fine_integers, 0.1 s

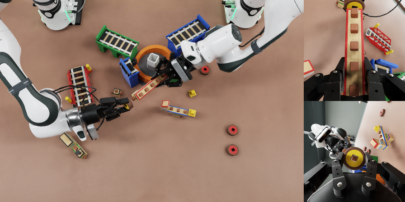R 582 -91 223, -30 95 -9, 25 -1 -97, 52. L 479 29 221, 22 -77 -61, -67 -57 48, 32. Camera 859 22 1059, -33 -1 -94, 0 100 -1
58171,-9068,22297,-15982,-4490,510,5175,47855,2887,22128,21823,-7356,6455,3199

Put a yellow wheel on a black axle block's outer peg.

57872,-8688,22132,-14505,-5066,-542,1171,47845,2901,22125,21817,-7374,6458,7
